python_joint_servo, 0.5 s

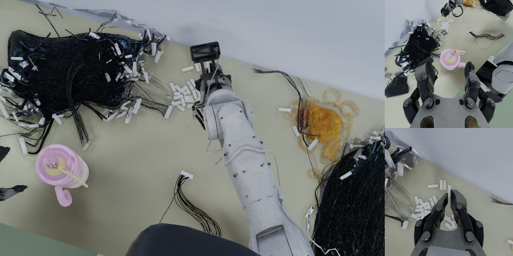R joints -42 -99 47 -44 -69 8 36, 589 81 42, 63 34 -70, 48 -88 0, 6. L joints 173 -55 -159 -127 41 -57 1, 197 384 279, 59 -58 -56, -70 -71 0, 69. Camera 189 5 1282, 19 6 -98, 29 -96 0
right.servo_j([-0.726, -1.724, 0.812, -0.770, -1.198, 0.147, 0.635])
right.gripper.move(0.006)
left.servo_j([3.020, -0.958, -2.782, -2.215, 0.724, -0.998, 0.015])
left.gripper.move(0.069)

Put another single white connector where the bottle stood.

right.servo_j([-0.616, -1.855, 0.820, -0.406, -1.186, 0.051, 0.369])
right.gripper.move(0.000)
left.gripper.move(0.070)
